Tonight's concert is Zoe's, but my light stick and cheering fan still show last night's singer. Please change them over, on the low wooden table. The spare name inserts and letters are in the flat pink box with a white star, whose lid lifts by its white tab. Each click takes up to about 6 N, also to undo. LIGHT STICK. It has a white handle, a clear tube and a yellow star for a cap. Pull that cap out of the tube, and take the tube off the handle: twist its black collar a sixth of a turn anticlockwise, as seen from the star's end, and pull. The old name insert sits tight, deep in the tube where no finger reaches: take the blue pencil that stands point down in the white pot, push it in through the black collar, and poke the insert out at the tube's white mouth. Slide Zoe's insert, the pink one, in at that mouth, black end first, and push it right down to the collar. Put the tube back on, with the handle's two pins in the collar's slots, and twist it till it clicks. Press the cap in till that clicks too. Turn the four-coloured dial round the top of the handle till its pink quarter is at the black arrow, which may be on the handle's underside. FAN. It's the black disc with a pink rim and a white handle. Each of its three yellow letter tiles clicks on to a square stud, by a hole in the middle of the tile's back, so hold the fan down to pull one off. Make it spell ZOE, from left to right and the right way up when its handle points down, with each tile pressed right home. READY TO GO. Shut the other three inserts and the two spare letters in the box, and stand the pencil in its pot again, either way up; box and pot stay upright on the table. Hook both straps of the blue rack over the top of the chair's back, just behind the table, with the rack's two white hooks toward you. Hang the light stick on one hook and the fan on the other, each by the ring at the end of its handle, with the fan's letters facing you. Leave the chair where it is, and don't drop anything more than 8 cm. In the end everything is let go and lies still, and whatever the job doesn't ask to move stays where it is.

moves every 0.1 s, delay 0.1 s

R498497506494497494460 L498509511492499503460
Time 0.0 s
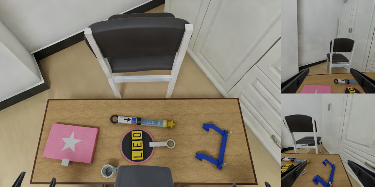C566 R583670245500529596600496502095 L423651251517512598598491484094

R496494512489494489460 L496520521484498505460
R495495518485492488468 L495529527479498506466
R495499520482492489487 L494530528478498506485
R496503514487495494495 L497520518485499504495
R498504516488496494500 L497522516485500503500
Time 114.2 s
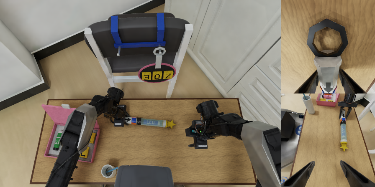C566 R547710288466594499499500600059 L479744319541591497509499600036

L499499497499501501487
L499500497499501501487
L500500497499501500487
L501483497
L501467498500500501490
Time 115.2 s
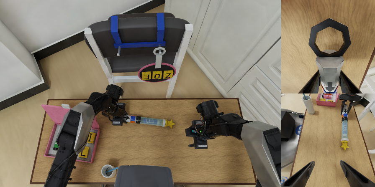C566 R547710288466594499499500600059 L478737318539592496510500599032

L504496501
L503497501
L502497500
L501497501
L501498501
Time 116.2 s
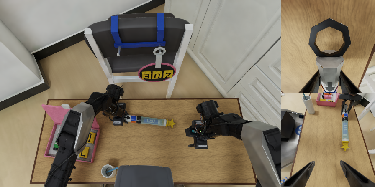C566 R547710288466594499499500600059 L479736318540592497510499599032

hold
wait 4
R489500492500500502500 L502490490501499499490
R477501485501499504500 L505479479502499498490
R481500486501498503500 L504479483
R481500486501498503500 L505482484503499499490
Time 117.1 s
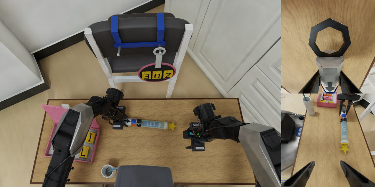C566 R543711286464593499500500600059 L479734312541591496509500600032

R478502485 L503491478502498499490
R480511484499499502500 L502493465499499500490
R483518487 L504492466
R491515492 L504489470501498500490
R496508494499500500500 L504489470
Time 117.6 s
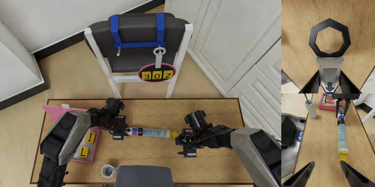C566 R535715281461592500500500600059 L481730299543590498506499600032

R498502498 L502492482
L502494484501499499490
L501496484
L501497480500499501490
L501498488
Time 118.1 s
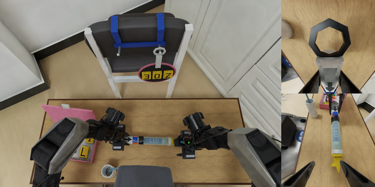C566 R535716280461592500500500600059 L481727288543590500503499600032

L501498492
L500499492501499500490
L500500491
L500500492500499501490
L500500493
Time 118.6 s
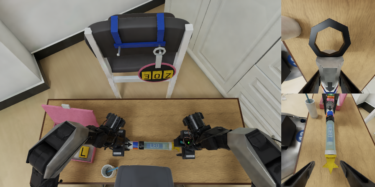C566 R534716280461592500500500600059 L482726283543590500502499600032

L500499493
L500500493500499500490
L500500495
hold
hold
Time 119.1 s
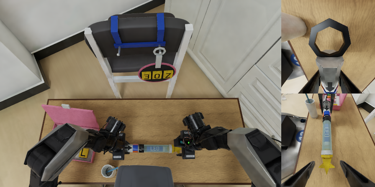C566 R534716280461592500500500600059 L482726280544590500500500600032

hold
hold
hold
hold
hold
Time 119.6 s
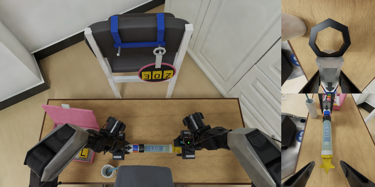C566 R534716280461592500500500600059 L482726280543590500500499600032

hold
R500512499500500501500
R501524497501501502500
R502523495
R503516495
R500513499
R499516500
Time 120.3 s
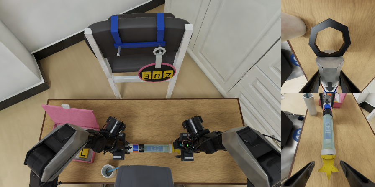C566 R534723279460591502501498600059 L482726280543590501500499600032

R500512500499499501500
R501505499
R501501501500500501460
R501500500500500500460
R501500500500500500465
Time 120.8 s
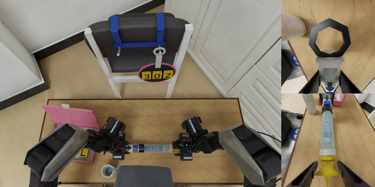C566 R534726280459591502500498600036 L482726280543590501500499600032

R500500500500500500483
R500500500500500500484
R501500500500500500484
R509500501
R517499502501501500490
R517499503
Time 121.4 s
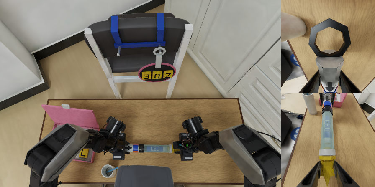C566 R534726280457590502499498600027 L482726280544590501501499600032

R519501503500503498490 L498500500
R516501502
R515500501
R510499501
R508499502
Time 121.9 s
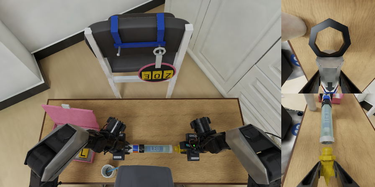C566 R541727279459591502501498600027 L482726280543590500500499600032

R507499501
R508499501500500501490
R509499501
R509500501
R506499501
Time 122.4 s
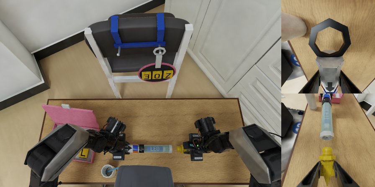C566 R545727279458591502501498600027 L482726280543590500500500600032

R503499501
R501498501
hold
hold
hold
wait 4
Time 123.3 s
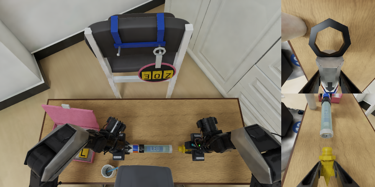C566 R546726280458591502501498600027 L482726280543590500500500600032

R506513499498499504490
R511522499497500507490
R518529498495502505490
R516526496495502503490
R510522499497501503490
R505519501499500505490
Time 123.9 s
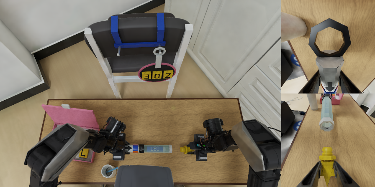C566 R550733279449586500500500600027 L482726280543590500500500600032

R504517501499500505490
R504514500
R503512500500500501490
R501511501
R501511500
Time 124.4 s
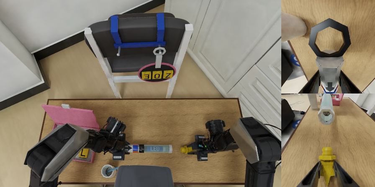C566 R551739280444583500499500600027 L482726280543590500500500600032

R500511500
R500510500
R500507500
R500505499
R500503500
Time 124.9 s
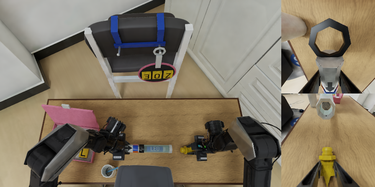C566 R551742280444583499499500600027 L482726280543590500500500600032

R499502500
R500502500
R500502500
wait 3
R500501500501500500528
R500501500500500500528
R500501499500500500520
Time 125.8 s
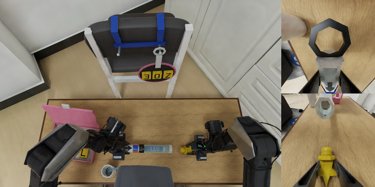C566 R551742281444583500499499600050 L482726280543590500500500600032

hold
hold
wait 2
R496477502502499500500
R493454504503499500500
R479442506505498497500
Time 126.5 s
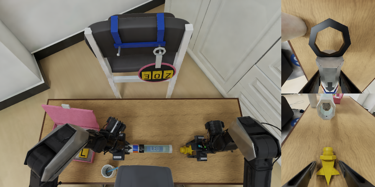C566 R551739280444583499499501600053 L482726280543590500500500600032

R467440507506498494500
R460453502505496493500
R461466499503496493500
R463476495501497492500
R463480494500497492500
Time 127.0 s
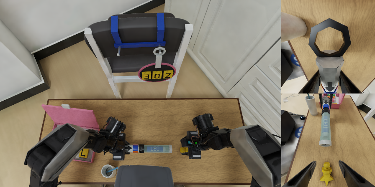C566 R540721280458591500500500600053 L482726280543590500500500600032

R461482494500496491500
R460486494500496490500
R459490493499496490500
R462494491499496490500
R472498492499496493500
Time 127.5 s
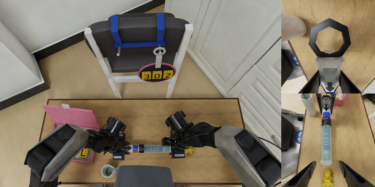C566 R524714280478598499500501600053 L482726280543590500500500600032

R476500493499497494500
R480501496499499493500
R481501498500499494500
R483502496500499494500
R489502496499499496500
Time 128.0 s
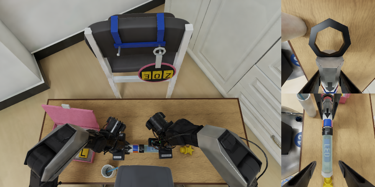C566 R516713280488599499499501600053 L482726280543590500500500600032

R491504497500499498500
R493506500500500498500
R493506501500501497500
R493506501501501497500
R493507500501500497500
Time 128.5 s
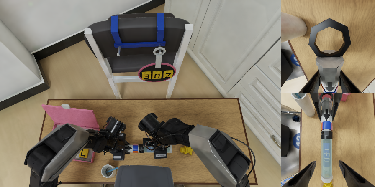C566 R513714280492600499500501600053 L482726280543590500500500600032

R495505498
R497503498
R499501498
hold
hold
